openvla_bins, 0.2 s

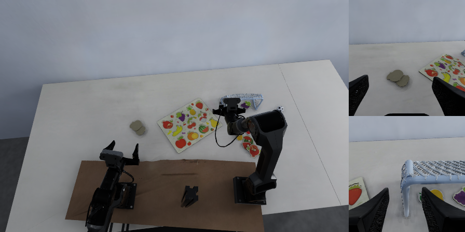R 274 -64 1041, -3 -54 84, 100 -4 1, 46. L -215 129 847, 15 -70 69, 99 13 -8, 100. Camera 976, -1 -46 -89

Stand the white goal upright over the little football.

128 128 128 128 128 128 3 128 128 128 128 128 128 255
